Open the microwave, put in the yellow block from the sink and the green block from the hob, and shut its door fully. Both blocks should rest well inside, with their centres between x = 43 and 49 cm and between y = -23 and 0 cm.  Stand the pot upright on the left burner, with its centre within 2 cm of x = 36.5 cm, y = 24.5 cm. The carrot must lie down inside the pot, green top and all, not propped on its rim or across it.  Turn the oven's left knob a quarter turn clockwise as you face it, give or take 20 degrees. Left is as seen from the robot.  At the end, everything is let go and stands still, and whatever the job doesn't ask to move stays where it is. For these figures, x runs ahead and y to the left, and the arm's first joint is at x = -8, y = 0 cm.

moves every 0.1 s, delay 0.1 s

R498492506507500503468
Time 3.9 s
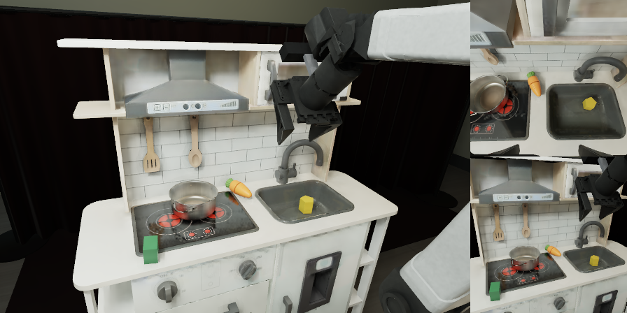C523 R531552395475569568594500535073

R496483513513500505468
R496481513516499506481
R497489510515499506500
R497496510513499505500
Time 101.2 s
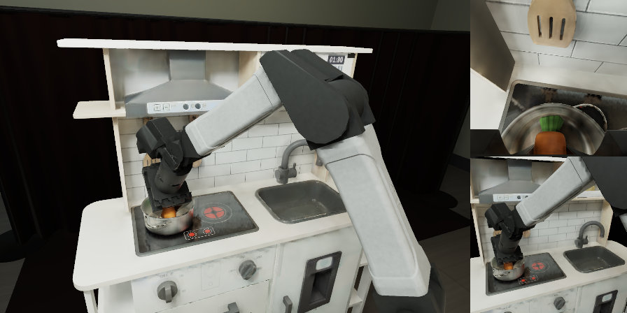C523 R461602396466573559587500550034

hold
hold
R501501499500500499514
R501501499500500499509
R501501499500500500508
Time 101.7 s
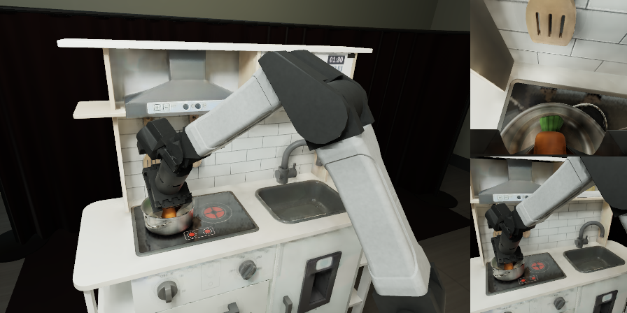C523 R461602396466573559587500550038

hold
hold
hold
hold
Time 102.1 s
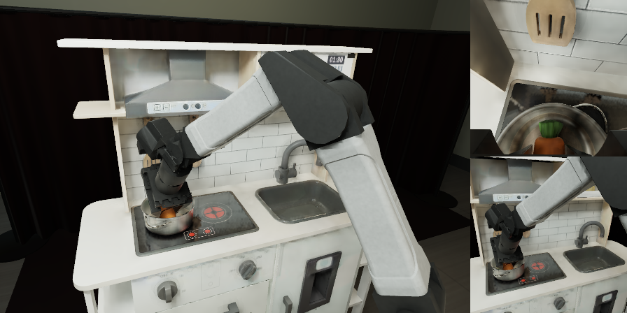C523 R461602396466573559587500550040

hold
R501492500504500502500
R500483501508500504500
R502474499512500506500
R504464499517500507500
R505453497517500507500
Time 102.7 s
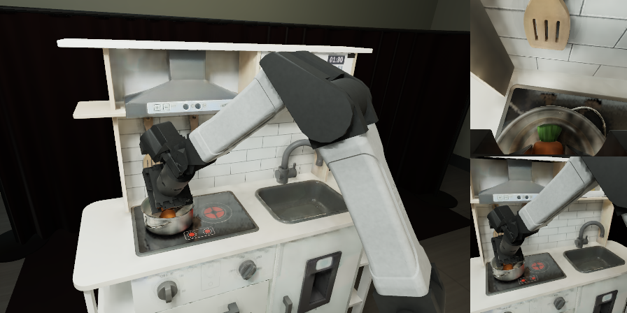C523 R461601397462567564587502549040

R504447493516500506500
R505442492514500506500
R506440491513500505500
R505454493509501503500
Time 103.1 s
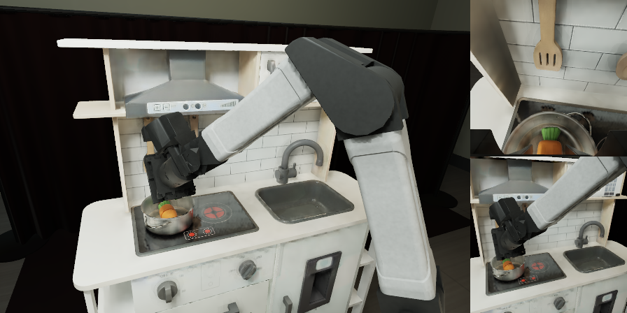C523 R462589396458555572587501550040

R503469496506501502500
R503483497504500501500
R503488497
R503488497
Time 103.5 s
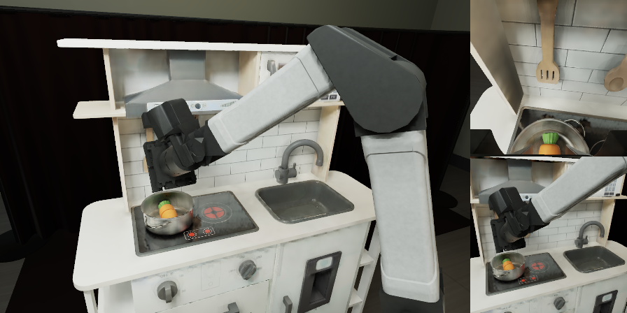C523 R462583395457550575587501550040

R502486497
R500486498
R500489498
R500495499
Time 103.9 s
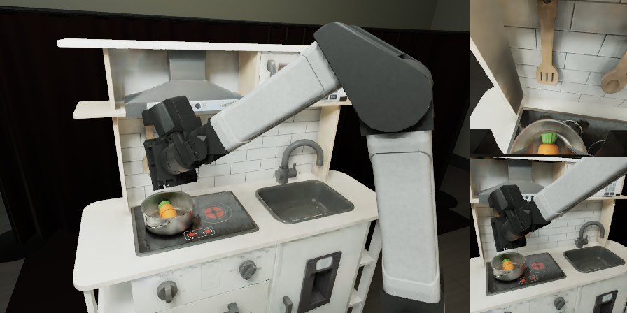C523 R462580395456548576587500550040

hold
hold
hold
hold
R502505485502502501514
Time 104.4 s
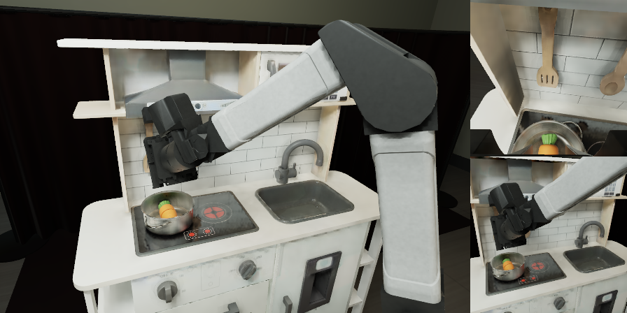C523 R462580395456548576587500550040

R504510471504503502514
R506513461505504502506
R506508474503504502500
R508506477504506503500
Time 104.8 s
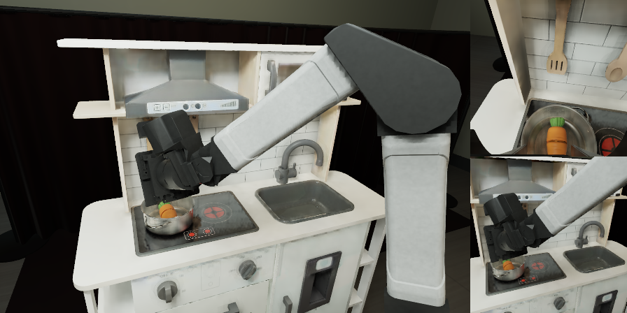C523 R463583384455544578586498551054

R508505474505507505500
R510508466506508505500
R507507475504506503500
R509510479502508503500
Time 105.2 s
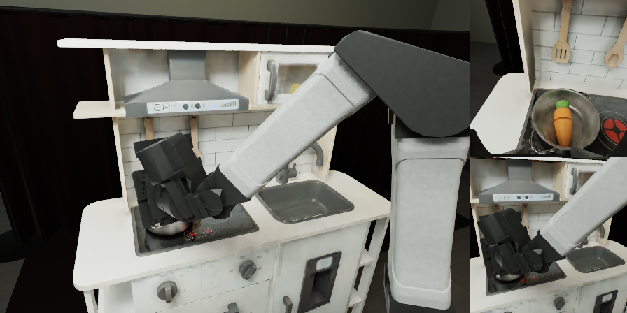C523 R465586374456538581587497549053

R509512477501508503500
R511516471500509503500
R509522469497509502500
R510527473493510501500
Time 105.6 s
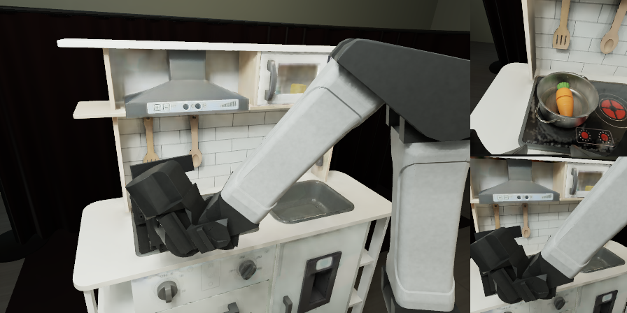C523 R467591364460537584589496545053

R511533476491511500500
R505525486493509502500
R501530487493507503500
R501535486493506502500
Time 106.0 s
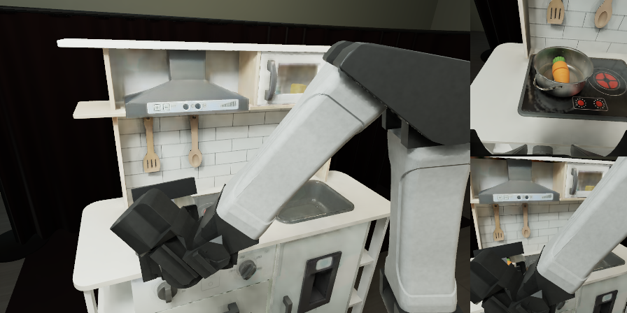C523 R472598356467543584592496539053

R503545482491505499500
R503550484492503499500
R502551489494501500500
R503550491496499500500
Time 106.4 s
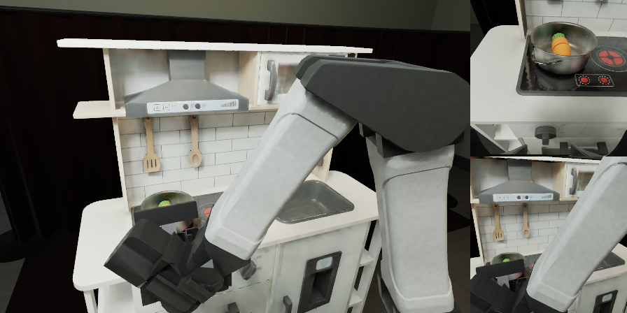C523 R472608351469548582593499536053

R507542492496499497500
R505535499496499496500
R498528506497499498500
R498523506497499498500
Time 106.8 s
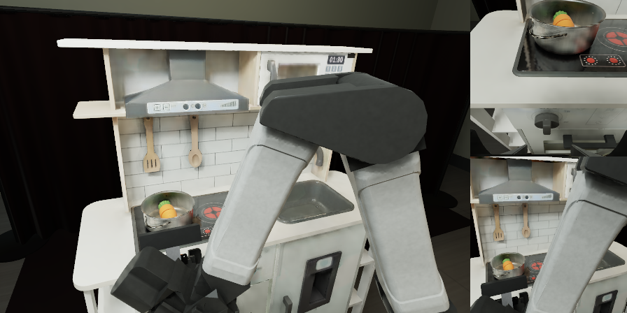C523 R473617350467548581593501537053

R501522510497499495500
R499518512498500496500
R498517513498500496500
R497515509498499497500
